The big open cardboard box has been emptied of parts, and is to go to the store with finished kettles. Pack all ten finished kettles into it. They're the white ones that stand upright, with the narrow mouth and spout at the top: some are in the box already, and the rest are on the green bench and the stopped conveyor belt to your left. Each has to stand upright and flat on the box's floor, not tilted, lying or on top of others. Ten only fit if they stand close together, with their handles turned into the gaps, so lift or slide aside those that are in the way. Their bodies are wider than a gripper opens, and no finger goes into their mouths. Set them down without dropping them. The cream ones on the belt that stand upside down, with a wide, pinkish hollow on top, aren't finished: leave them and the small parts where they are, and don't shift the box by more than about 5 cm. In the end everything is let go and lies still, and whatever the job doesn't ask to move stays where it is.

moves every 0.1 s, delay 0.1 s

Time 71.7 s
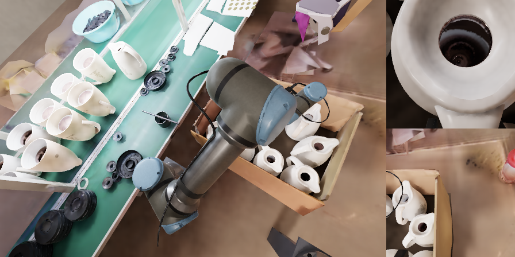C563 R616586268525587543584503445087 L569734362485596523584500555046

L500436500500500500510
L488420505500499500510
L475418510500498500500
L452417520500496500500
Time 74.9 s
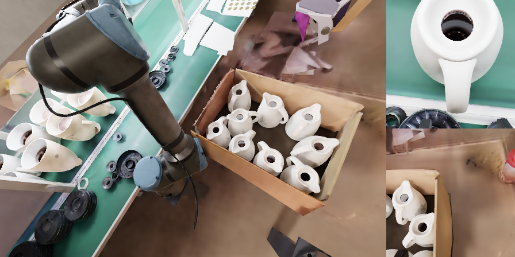C563 R616586268525587543584503445087 L381633443474596511542501591056

L494501503
hold
hold
L499508501
L497516502
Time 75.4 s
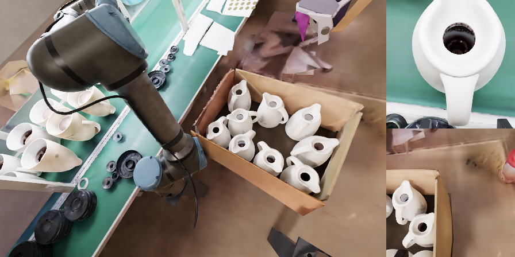C563 R616586268525587543584503445087 L378634444474596511541501591056

L493530503
L490539504
L490542504
L491540504
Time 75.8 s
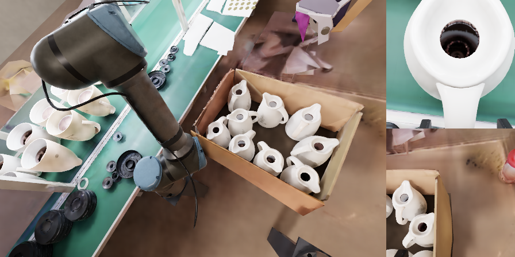C563 R616586268525587543584503445087 L375644445474596511541501591056

L493529503
L495520502
L498509500500500500484
L500505499500500500484
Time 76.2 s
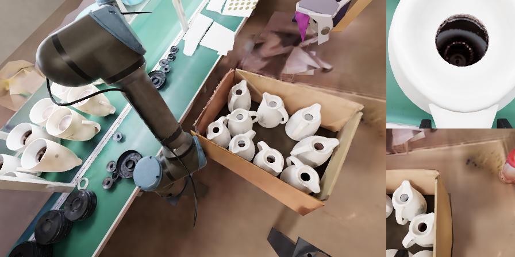C563 R616586268525587543584503445087 L373654447474596511541501591056

L500501499500500500460
L500500500500500500460
L500500500500500500460
L500499500500500500473
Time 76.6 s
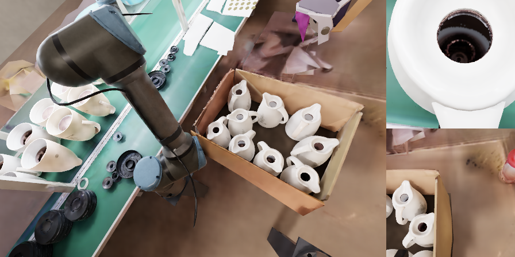C563 R616586268525587543584503445087 L373655446474596511541501591027

L500499500500500500473
L500500500500500500473
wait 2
L500489500
L500479500
L507462496500501500490
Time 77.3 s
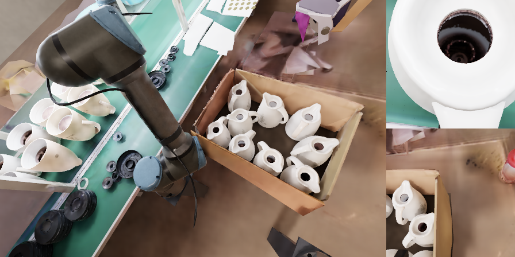C563 R616586268525587543584503445087 L373653446475596511541501591027

L514452492
L535461479501504500490
L550477469501505500490
L564494459501507500490
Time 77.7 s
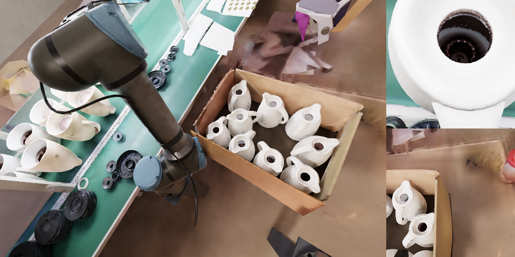C563 R616586268525587543584503445087 L381640441475596511544501590027

L566496459501507500490
L569498457501507500490
L569498457500507500490
L568498456500507500490
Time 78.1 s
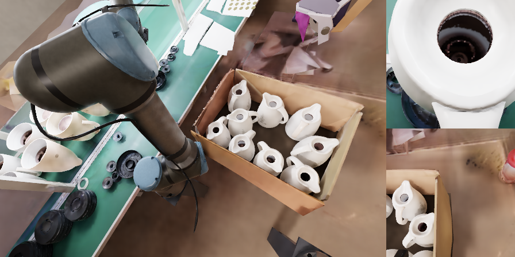C563 R616586268525587543584503445087 L405639425477596514552500586027

L568498456500507501490
L568498456501507501490
L568499457501507500490
L567499457501507500490
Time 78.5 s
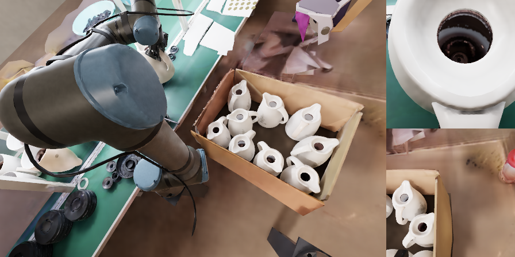C563 R616586268525587543584503445087 L430639409477596516559501581027

L568499457500507500490
L568500456500507500490
L568500456500507500490
L567500456500507500490
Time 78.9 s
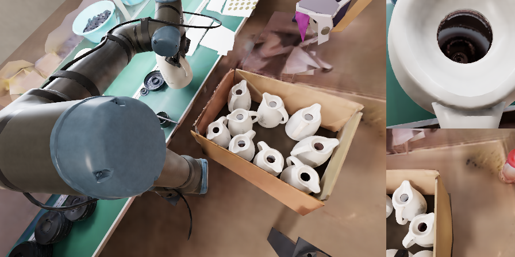C563 R616586268525587543584503445087 L455638392479596518566500575027

L568499456500507500490
L567499456500507500490
L567500456501507500490
L567500457501507500490
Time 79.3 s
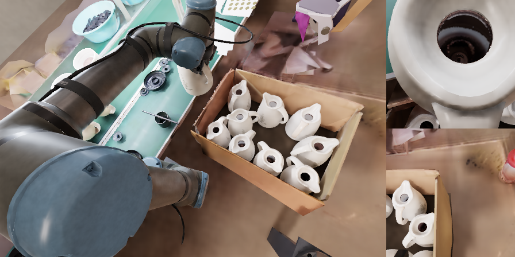C563 R616586268525587543584503445087 L480638376481596520573500569027

L567499457500507500490
L567499457500507500490
L567499457500506500490
L568501458501506500490
